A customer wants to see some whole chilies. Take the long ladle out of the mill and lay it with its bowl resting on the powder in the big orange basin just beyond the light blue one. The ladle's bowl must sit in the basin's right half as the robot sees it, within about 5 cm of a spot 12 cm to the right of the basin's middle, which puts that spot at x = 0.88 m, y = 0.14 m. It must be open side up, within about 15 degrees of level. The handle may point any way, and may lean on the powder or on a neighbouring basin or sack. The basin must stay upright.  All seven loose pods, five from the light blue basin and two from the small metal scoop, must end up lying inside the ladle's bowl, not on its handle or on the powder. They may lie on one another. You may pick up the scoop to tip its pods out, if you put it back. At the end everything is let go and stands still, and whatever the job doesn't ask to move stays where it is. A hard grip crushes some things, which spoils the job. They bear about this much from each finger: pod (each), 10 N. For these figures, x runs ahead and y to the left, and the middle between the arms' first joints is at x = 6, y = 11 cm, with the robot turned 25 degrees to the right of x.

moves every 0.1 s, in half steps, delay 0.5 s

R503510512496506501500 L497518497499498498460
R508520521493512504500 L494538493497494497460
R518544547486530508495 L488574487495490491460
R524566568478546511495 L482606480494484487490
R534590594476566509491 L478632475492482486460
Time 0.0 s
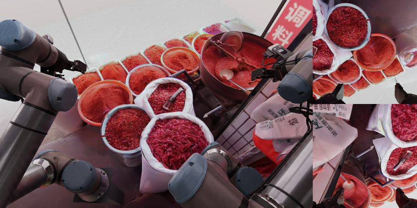C556 R624641378499588547400496505087 L424639384503588547400501504088

R539606613473584508491 L475648472491478484460
R545618626478598502491 L473658470491478484474
R548624634482610497491 L473662470491476482474
R547628638491618490490 L472664469491476482481
R548628642498622486491 L472666469491476482494
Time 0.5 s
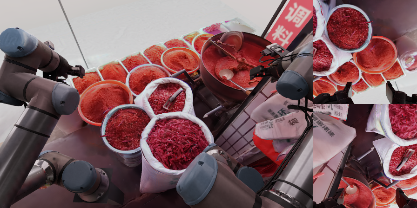C556 R626647384501592540402493519083 L423648383504589545400504500047

R548630642509626481490 L472662469491478482500
R548630642518626476491 L475660470491478482500
R548630642529628471490 L478636473491482484500
R550628642538628466491 L481614478492484488500
R550628642549626463490 L487576485495488491500
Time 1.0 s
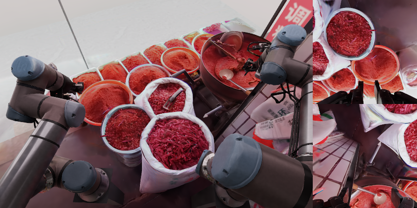C556 R633663401517595526422497563074 L419670379506591542401512489021

R550628642557626460491 L493548490496492495500
R552636641569622457491 L496526495
R553642639576620455491 L499512496
R561660622578608452492 L499506498
R567674608579600450493
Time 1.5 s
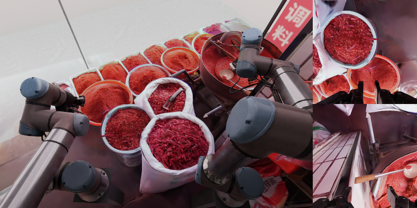C556 R641685424545588513484494599060 L415693375510592538405520477022

R574690576567582451500
R579700550557566454500
R576692526543550460500
R572680510534540465500
R559646502523528472500
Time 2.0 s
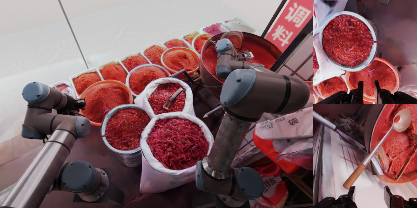C556 R650707444570571505538457582051 L415696374510592537405520475022

R548616499517522478500
R531576499511514486500
R518546499506508492500
R510524499503504495500
R506512500
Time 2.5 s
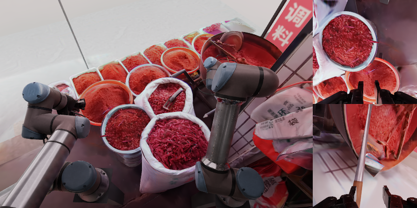C556 R661735450584554497546430554048 L415696374510592537405521475022

R504504501
hold
hold
hold
hold
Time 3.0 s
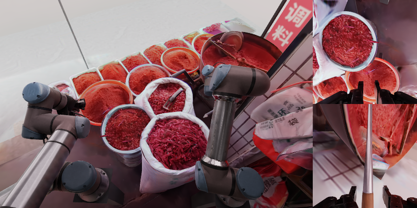C556 R665744450587549495545425549048 L415696374510592537405521475022

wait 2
R511508501502502499500
R524516503501504498500
R549530504503506495500
R570542505502510493500
R577546500500510494500
R580544497501510496500
R569538494499510498500
R560532493499508498500
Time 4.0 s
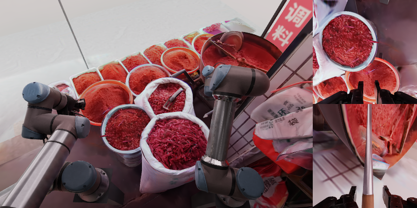C556 R667745451588548494545424548048 L415696374510592537405521475022

R542524494500506500500
R526516497
R514508498500502500460
R508504500500502500460
R504502499500500500460
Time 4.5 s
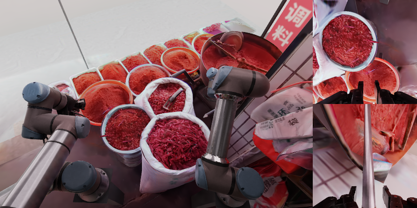C556 R678752450588546490545423545048 L415696374510592537405521475022

hold
R500502500500500500467
R500502500500500500476
R498500501500500500476
R498500501500500500476
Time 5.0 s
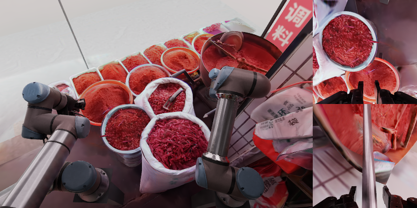C556 R681753450588546488546423544033 L415696374510592537405521475022

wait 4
R498484507
R497466511
R494436523499498504490
R491408532500496506490
R478378546501494516490
R468356555502494527490
R461348559501494531490
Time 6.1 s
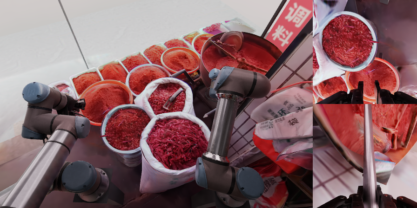C556 R681753450588546488546423545025 L415696374510592537405521475022

R459348558502494535490
R464370548503496530490
R469394538501496525490
R480426525503498516490
R488454516501498510490
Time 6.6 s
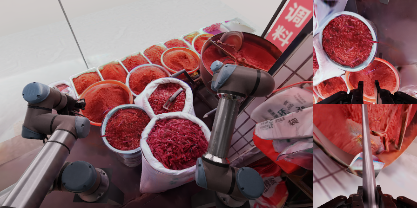C556 R678738456585552490551427546025 L415696374510592537405521475022

R494472508
R497484505
R499488502
R501490502
R501492502
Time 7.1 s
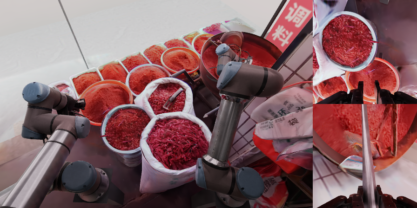C556 R673722462577563492559434547024 L415696374510592537405521475022

R501496502
hold
hold
hold
hold
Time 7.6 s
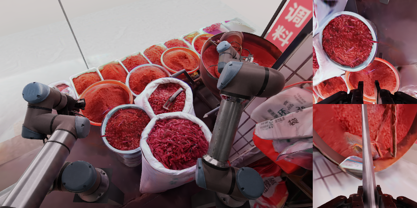C556 R673721463576564492560435547024 L415696374510592537405521475022

R496488501
R490474503
R476444505
R463416509501498502490
R430390510499494504490
R402374508499492504490
R360388499497488505490
R326408490497486505490
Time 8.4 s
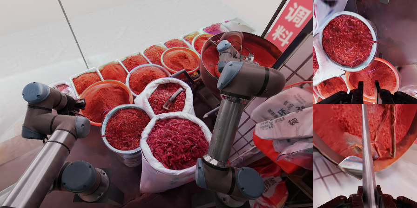C556 R672718463576564492560435547024 L415696374510592537405521475022

R300440479497484503490
R283466470495482504490
R275488464494480502490
R272498460494478502490
R269502459494478502490
